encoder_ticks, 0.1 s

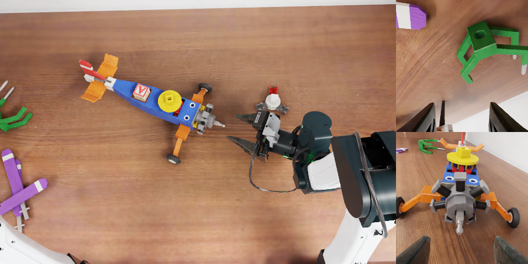R joints 5 113 27 66 -59 -23, 340 -74 93, 41 89 -17, 91 -40 10, 53. L joints 47 122 101 -63 31 -81, 357 508 114, 44 -29 -85, 76 63 17, 45. Camera 24 20 904, 36 0 -93, -3 -100 -1
2101,3335,2358,2804,1377,1788,53,2587,3438,3198,1332,2404,1126,45

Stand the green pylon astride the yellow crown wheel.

2101,3335,2358,2804,1377,1788,52,2609,3496,3240,1341,2394,981,46
